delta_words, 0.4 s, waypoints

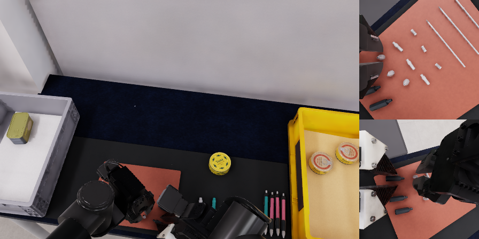R -50 978 271, -44 86 25, 49 0 87, 20. L -111 976 294, 4 100 3, 74 -5 68, 17. Camera 1001, 0 83 55, 100 0 0

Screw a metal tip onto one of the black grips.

R right 0 tipaway 0 close 1 L right 1 down 3 near 1 tipaway 0 close 1
